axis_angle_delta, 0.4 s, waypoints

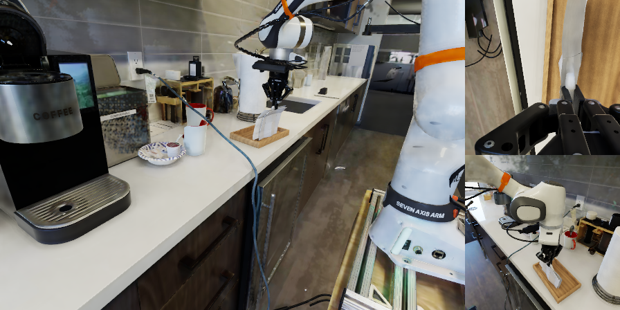R 497 -320 145, -1 -1 -100, 100 -9 -1, 9. Camera 86 638 375, 48 -77 -41, -83 -55 6

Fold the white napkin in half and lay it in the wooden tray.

position: 5.4 -1.1 -3.4; rotation: 0.16 -0.30 -0.94 0.8; gripper: 0.0
